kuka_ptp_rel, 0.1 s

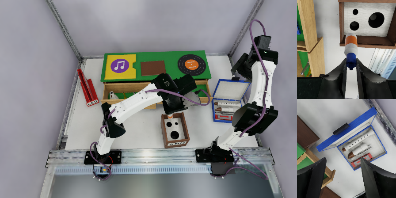R joints -19 94 106 -70 7 21, 349 -435 256, 43 -28 -86, -65 -76 -7, 62. L joints -66 117 132 -88 1 15, 166 -57 232, 8 -28 -96, -99 -15 -4, 17. Camera -178 35 956, 50 1 -87, -1 -100 -2

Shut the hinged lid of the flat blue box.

R: PTP_REL {A1 -0.09, A2 3.36, A3 5.22, A4 -1.78, A5 -1.17, A6 -3.06}
R: GRIP(62.4)
L: PTP_REL {A1 -0.09, A2 0.68, A3 -1.81, A4 0.96, A5 0.01, A6 0.07}
L: GRIP(0.0)
